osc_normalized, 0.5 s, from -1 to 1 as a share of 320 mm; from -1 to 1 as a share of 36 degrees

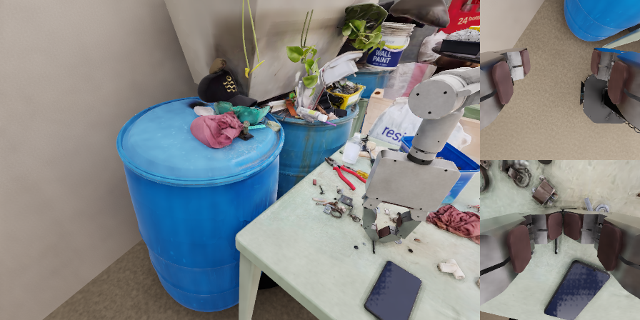R 488 -403 7, 1 -1 -100, -40 -92 0, 13. L 267 511 272, 30 -2 -96, 0 -100 2, 102. Base. Camera 56 -1 578, 83 0 -56, 0 -100 0

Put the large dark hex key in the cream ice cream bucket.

[-0.024, 0.014, 0.000, 0.000, 0.000, 0.000, 0.75, 0.000, 0.000, 0.000, 0.000, 0.000, 0.000, -1.00, 0.000, 0.000, 0.000]
